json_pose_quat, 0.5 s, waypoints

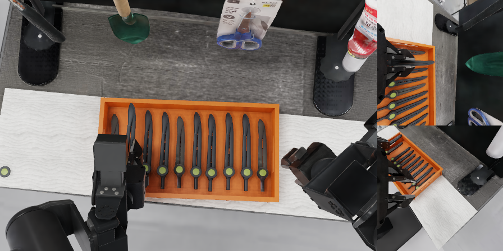R 414 -189 124, 18 18 -97, -64 -72 -26, 31. L 430 97 71, 71 2 -70, 3 -100 0, 13. Camera 298 -21 950, 21 2 -98, 9 -100 0
{"right": {"position": [0.414, -0.189, 0.124], "rotation": [0.119, -0.926, 0.353, -0.051], "gripper": 0.031}, "left": {"position": [0.430, 0.097, 0.071], "rotation": [0.005, -0.923, -0.013, -0.385], "gripper": 0.013}}

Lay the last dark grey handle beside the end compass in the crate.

{"right": {"position": [0.408, -0.204, 0.124], "rotation": [0.118, -0.926, 0.356, -0.049]}, "left": {"position": [0.430, 0.099, 0.070], "rotation": [0.007, -0.922, -0.020, -0.387], "gripper": 0.000}}
